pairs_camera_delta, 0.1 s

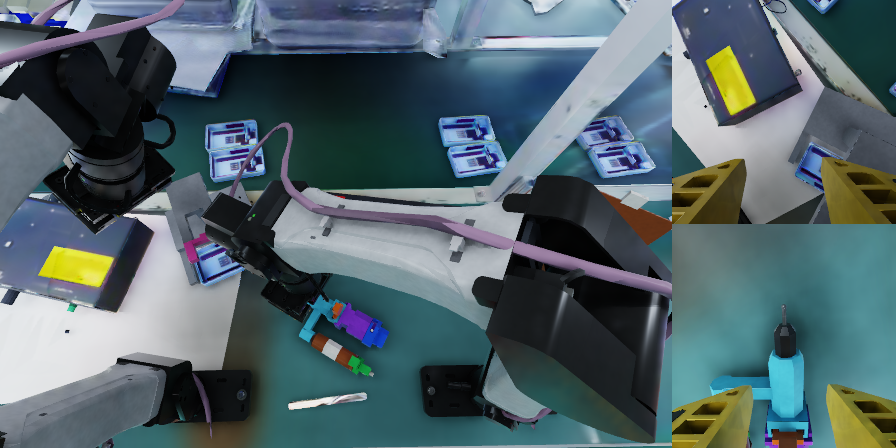R -45 106 540, 5 44 90, 51 -79 35, 45. L -274 -31 429, -47 24 85, 58 -64 50, 46. Camera 590, 0 -41 -91

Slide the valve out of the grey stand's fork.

R: position x=+1 y=+3 z=+5 rotation rx=+0.1 ry=+0.1 rz=-0.1 grip=+1 | L: position x=+0 y=+0 z=+0 grip=+1
